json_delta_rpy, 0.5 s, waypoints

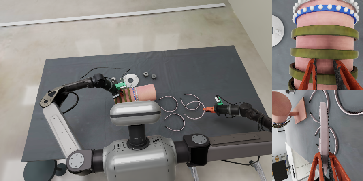R 279 -475 148, 32 78 -54, -14 -53 -84, 8. L 438 78 210, 5 -47 -88, -99 -12 0, 22. Camera -95 10 1200, 48 -3 -88, -10 -99 -2

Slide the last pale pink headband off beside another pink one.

{"right": {"position": {"x": -56.2, "y": -48.9, "z": -96.3}, "rotation": {"roll": 7.0, "pitch": 1.1, "yaw": -5.4}, "grip": 0.00}, "left": {"position": {"x": 0.0, "y": 0.9, "z": -4.5}, "rotation": {"roll": 0.7, "pitch": -0.1, "yaw": 0.3}, "grip": 0.22}}
